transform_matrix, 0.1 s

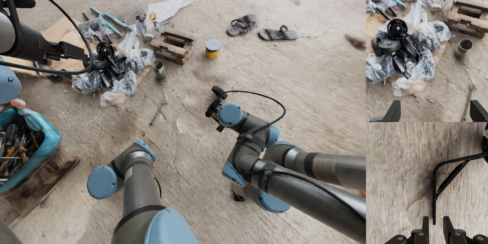R 320 -198 75, 27 -22 -94, 77 -54 35, 22. L 379 375 431, 48 1 -88, 0 -100 -1, 88. Camera 76 -2 770, 31 5 -95, 6 -100 -3
right matrix: 0.582 0.766 0.272 0.320 0.813 -0.538 -0.222 -0.198 -0.024 0.351 -0.936 0.075; gripper: 0.022
left matrix: 0.877 0.003 0.481 0.379 0.000 -1.000 0.006 0.375 0.481 -0.005 -0.877 0.431; gripper: 0.088

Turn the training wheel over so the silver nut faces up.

right matrix: 0.588 0.763 0.269 0.330 0.809 -0.544 -0.223 -0.205 -0.024 0.349 -0.937 0.042; gripper: 0.020
